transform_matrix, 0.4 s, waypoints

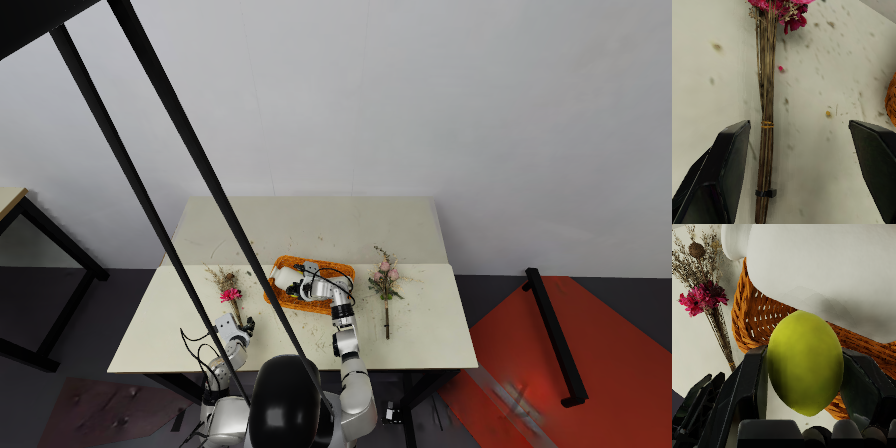R 368 42 120, 34 59 -73, 12 -80 -58, 36. L 287 204 65, 80 15 -59, 38 -87 30, 55. Camera -95 -66 1014, 64 -3 -76, -2 -100 2
right matrix: 0.933 0.124 0.339 0.368 -0.108 -0.802 0.588 0.042 0.345 -0.584 -0.735 0.120; gripper: 0.036
left matrix: 0.469 0.384 0.796 0.287 0.465 -0.873 0.147 0.204 0.751 0.301 -0.588 0.065; gripper: 0.055

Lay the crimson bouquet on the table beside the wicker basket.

right matrix: 0.965 0.045 0.258 0.368 -0.098 -0.852 0.514 0.054 0.244 -0.522 -0.818 0.116; gripper: 0.020
left matrix: 0.495 0.394 0.774 0.277 0.428 -0.886 0.178 0.215 0.757 0.243 -0.607 0.057
